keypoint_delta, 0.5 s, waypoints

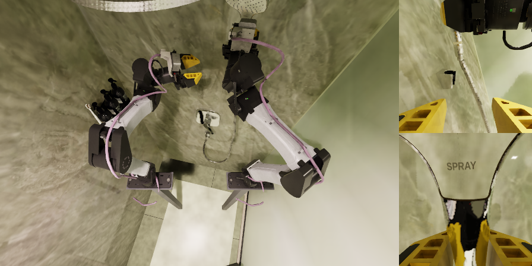R 131 347 526, 26 -30 92, 96 -6 -29, 27. L -17 465 497, 98 -16 12, 15 25 -95, 46. Camera 856, -2 89 46, 100 2 0

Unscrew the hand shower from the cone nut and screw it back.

R509515531525497493473500508 L500500500501501496500498504
